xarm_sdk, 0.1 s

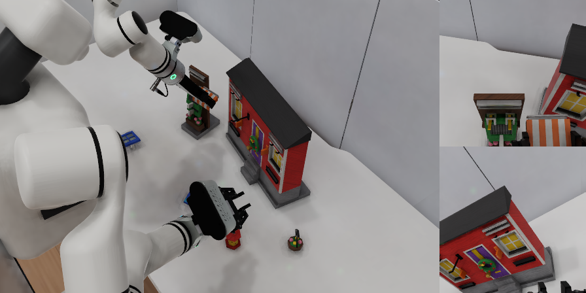R 303 -160 161, 86 21 -46, -5 -87 -50, 22. L 414 128 172, 54 7 -84, 16 -99 2, 54. Camera -104 -627 989, 41 54 -73, 80 -60 0
right.set_servo_cartesian([303.1, -160.4, 161.4, -132.8, -47.4, -42.0])
right.set_gripper_position(300)
left.set_servo_cartesian([414.1, 127.6, 172.4, 178.8, -33.2, 9.6])
left.set_gripper_position(738)

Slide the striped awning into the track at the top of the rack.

right.set_servo_cartesian([303.0, -160.4, 161.2, -132.8, -47.4, -42.0])
right.set_gripper_position(299)
left.set_servo_cartesian([428.6, 129.8, 183.0, 180.1, -35.1, 8.9])
left.set_gripper_position(710)
